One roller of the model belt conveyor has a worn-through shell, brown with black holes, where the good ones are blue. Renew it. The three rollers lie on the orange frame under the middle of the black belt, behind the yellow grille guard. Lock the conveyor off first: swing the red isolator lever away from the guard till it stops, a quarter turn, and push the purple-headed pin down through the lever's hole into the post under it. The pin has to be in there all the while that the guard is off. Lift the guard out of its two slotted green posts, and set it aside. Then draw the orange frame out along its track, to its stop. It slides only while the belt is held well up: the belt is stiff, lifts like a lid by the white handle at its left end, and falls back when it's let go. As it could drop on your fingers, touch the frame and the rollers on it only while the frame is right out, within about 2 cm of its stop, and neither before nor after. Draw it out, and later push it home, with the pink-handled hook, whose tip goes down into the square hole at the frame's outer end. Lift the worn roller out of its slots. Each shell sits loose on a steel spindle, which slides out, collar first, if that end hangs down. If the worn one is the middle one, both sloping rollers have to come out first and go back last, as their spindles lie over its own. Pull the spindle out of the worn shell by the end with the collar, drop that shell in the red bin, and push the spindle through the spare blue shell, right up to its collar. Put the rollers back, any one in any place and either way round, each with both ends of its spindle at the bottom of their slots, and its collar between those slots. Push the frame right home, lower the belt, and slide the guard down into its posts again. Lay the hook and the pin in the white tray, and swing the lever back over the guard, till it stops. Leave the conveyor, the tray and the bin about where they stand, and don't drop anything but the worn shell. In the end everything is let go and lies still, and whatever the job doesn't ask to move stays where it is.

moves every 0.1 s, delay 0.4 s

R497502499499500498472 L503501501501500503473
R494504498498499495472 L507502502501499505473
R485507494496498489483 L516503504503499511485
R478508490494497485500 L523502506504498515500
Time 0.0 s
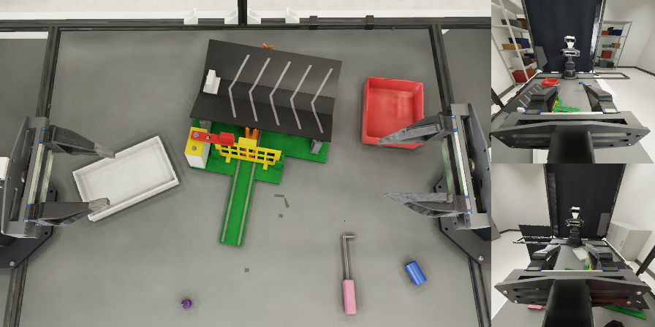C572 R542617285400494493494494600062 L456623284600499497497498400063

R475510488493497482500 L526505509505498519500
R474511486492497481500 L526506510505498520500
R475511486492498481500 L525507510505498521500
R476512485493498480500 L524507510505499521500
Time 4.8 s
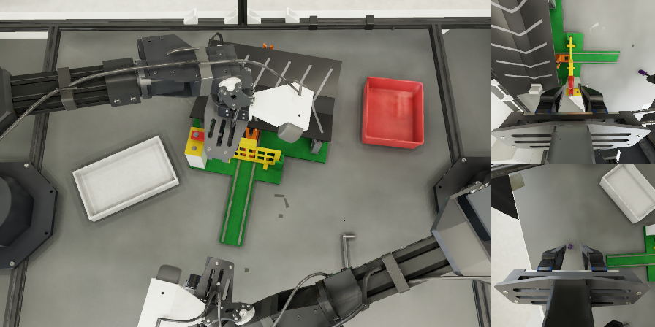C572 R472679247447584511521500598035 L493663315494600498482497402036

R496480495499499504500 L501488501
R496480495499499504500 L501488501
R496480495499499504500 L500489500
R496480495499499504500 L500489500
R496480495499499504500 L501488501
R496482496499499504500 L501488501
R497484497499500503500 L500489500
R498487498 L500489500
R498489499 L500488501
R498490499 L501488501
R498490499 L500488501
R499490499 L500489500
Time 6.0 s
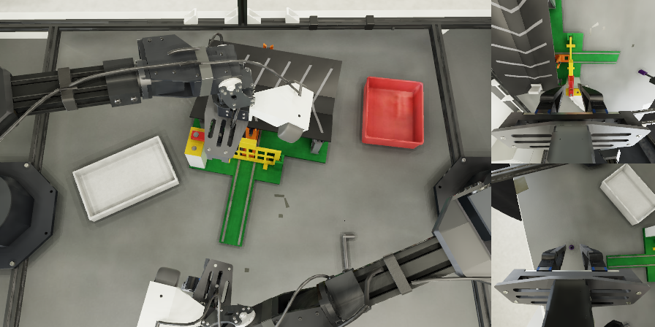C572 R472678246445583511520501598035 L493663315494600498482497402036

R499491499 L500488501
R499491499 L501488501
R499491499 L501488501
R499492499 L500489500
R500495499 L500489500
R499497500 L500488501
R500498501 L500488501
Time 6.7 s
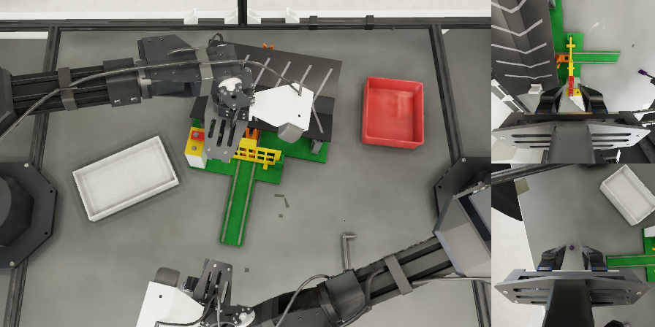C572 R472677246445583511520501598035 L493663315494600498482497402036

R500500501 L501488501
L501488501
L500489501
L500489500
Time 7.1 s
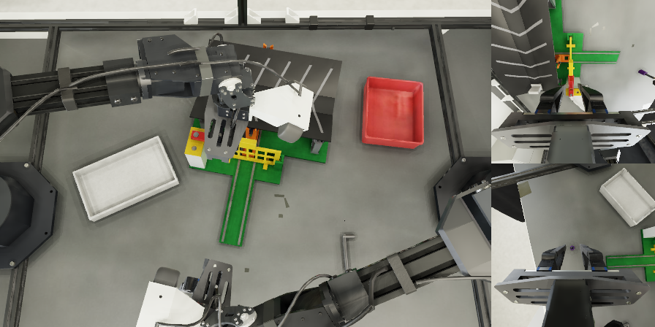C572 R471675245444582510520501598035 L493663315494600498482497402036

R500503501 L500491502
R500505500 L500493503
R499511499 L500497503
R499518499 L499501503
R500526499 L499503502
R501531499 L500505501
R504533499
R505532501 L500495502
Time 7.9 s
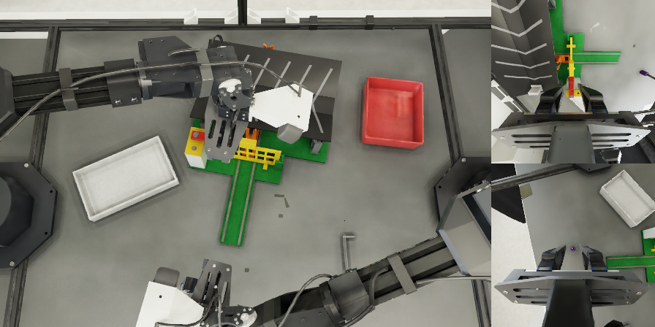C572 R471674245443581510520502598035 L493665315494600498482497402036

R505526501 L500491502500500497471
R505521502 L500491501500500498471
R505518502501500497500 L500490501501500498484
R505518502501500497500 L500490501
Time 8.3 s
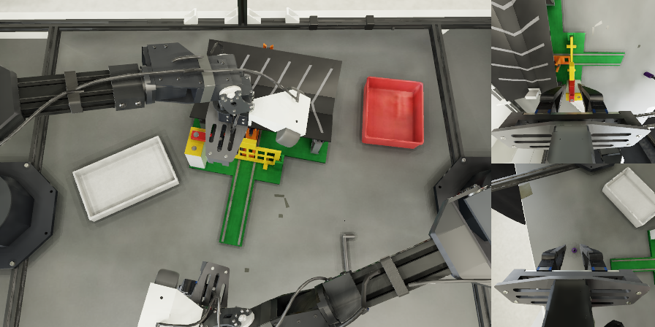C572 R470679244442581509520503598035 L493669315494600498482497402036

R505517502501500497500 L500490502
R505517502501500497500 L500490501
R505517502501500497500 L500490501
R505517502501500497500 L500490501
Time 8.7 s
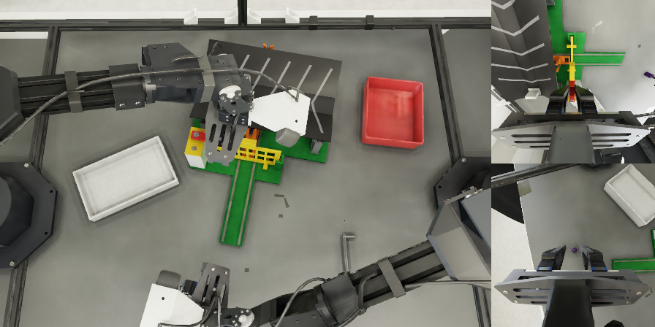C572 R470680244441581509520503598035 L493669315494600498482497402010

R505516502501501497500 L500490501
R505516502501501497500 L500490501
R505516502501500497500 L499490497501508498500
R505516502501500497500 L498490493500515498500
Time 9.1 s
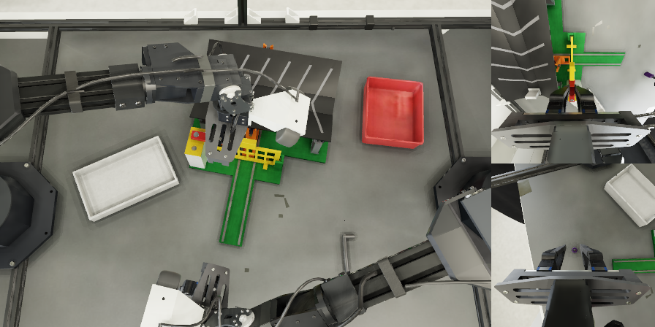C572 R470681244441580509519503598035 L493669315494600498482497402010

R505516502501500497500 L497491491500520498500
R505516502501500497500 L496491490500521498500
R505516502501500497500 L496491490501521498500
R505515502501500497500 L495491491500521498500
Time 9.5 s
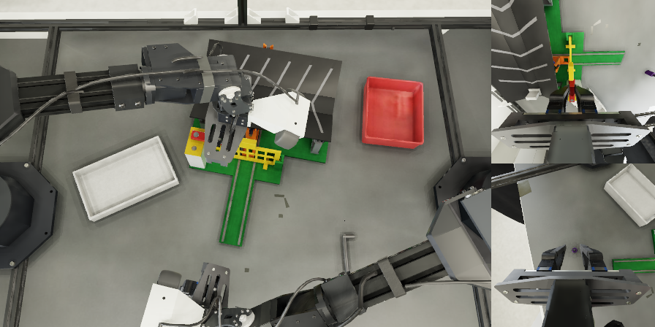C572 R470681244441580509520504598035 L492669315494600498477497403010

R505515502501500497500 L494491491500521498500
R505515502501500497500 L494490492500521497500
R505516502501500497500 L493490493500521497500
R505515502501500497500 L493491493500521498500
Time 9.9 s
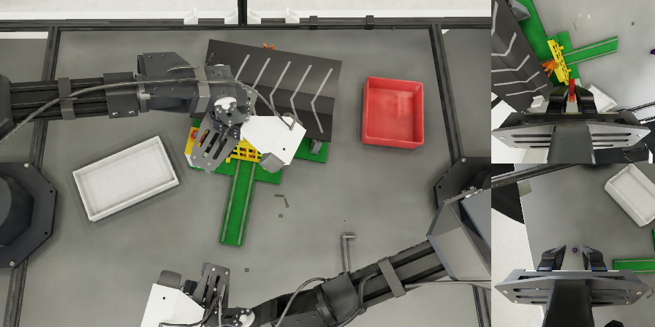C572 R470681244441580509520504598035 L491669311494600499452496412010

R504513502501500497500 L492490494501520498500
R503511502 L492491494501520498500
R503511502 L491491495500521497500
R503511502 L491491495500521498500
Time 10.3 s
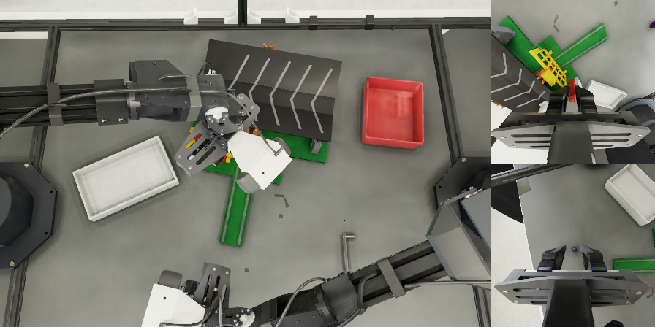C572 R470682244442581509520504598035 L488669308494600500430496429010

R503511502 L491490496500520498500
R503511502 L490491497500520498500
R503511502 L490491497500521497500
R503511502 L490491498500521497500
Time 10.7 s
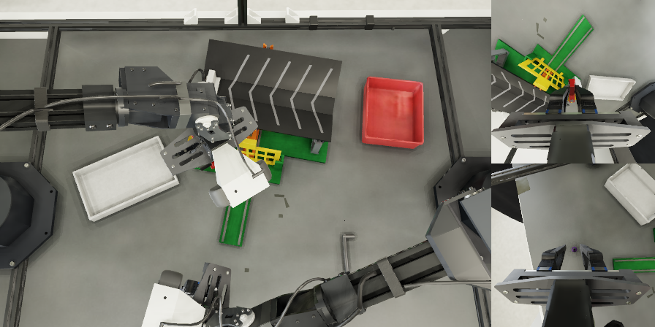C572 R470682244442581509520504598035 L485669305494600501413496450010

R502508502 L490491499500520498500
R501505501 L490491499500520498500
R501503501 L494491500500513498500
R500502501 L495490501500511497500
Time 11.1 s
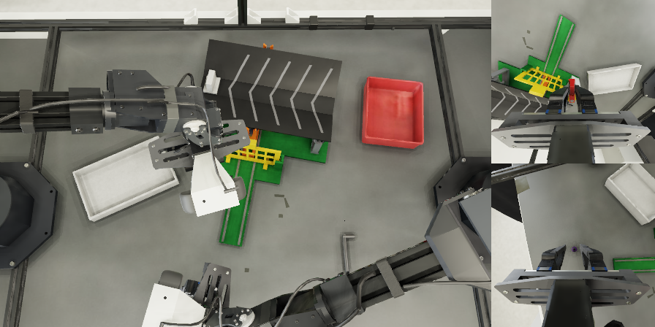C572 R470683244442581509520503598035 L481669304495600502403495475010

R500502501 L494490502500513497500
L494491502500512497500
L494490502500512497500
L493491503500514498500
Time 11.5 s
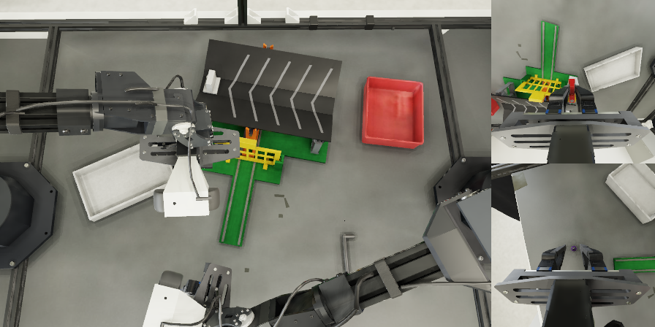C572 R471684244443582509520503598035 L478669303495600502400495497010

L494491503500513498500
L497491502500507498500
L499491502500502498500
L499491501
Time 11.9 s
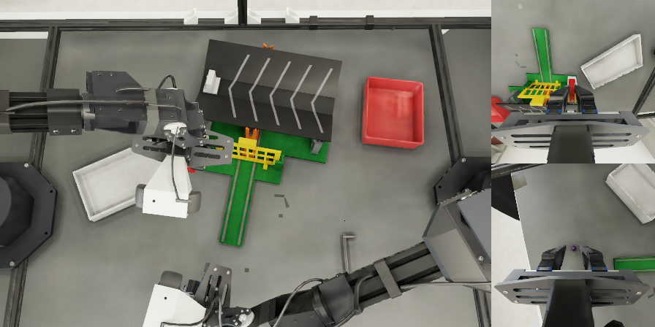C572 R471684244443582509520502598035 L475669304496600503401496515010

L499491501
L499491501
L499491502
L499491501
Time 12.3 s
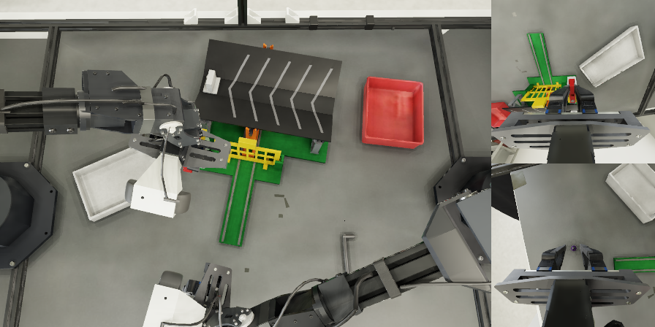C572 R471685244444582509520502598035 L475669304496600503403496522010

L500492501
L501492500
L501492500
L501492500
L501492500
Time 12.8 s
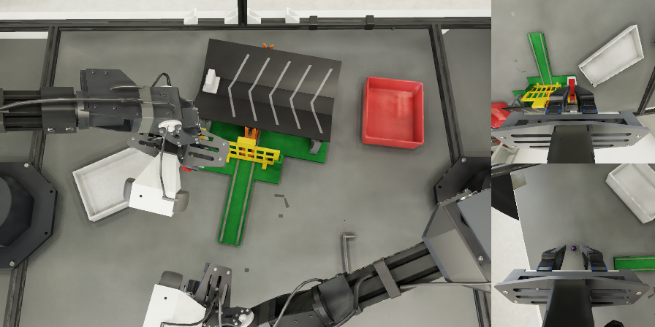C572 R471685244444582509520502598035 L474669304496600503403496523010

L501492500
L501492500
L501492500
L501492500
L501492500
L501492500
L501492500
R501502500 L501492500
R501504501 L501492500
R501503501500500500465 L501492500
R501503502500501500465 L501492500
R502503502501501499479 L501492500
R501503502501501499495 L501492500
R502504501500500499495 L502492500
R501504501500500499495 L501492500
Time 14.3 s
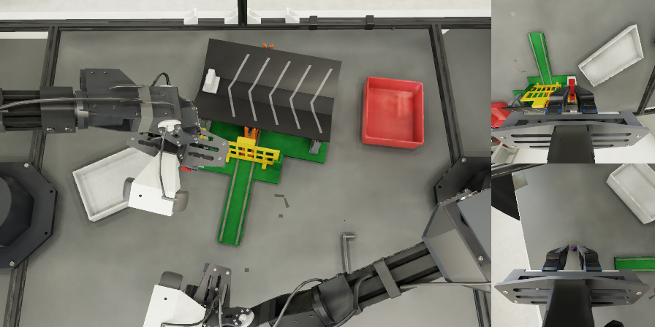C572 R471685244443582509519503598014 L474669304496600503403496523010

R502504501 L501492500
R501503502 L501492500
R501503502 L501492500
R501503502 L501492500
R501503502 L501492500500500498520
R501503502 L501492500500500498520
R501503502 L502498500500500499512
R501503502 L502503499
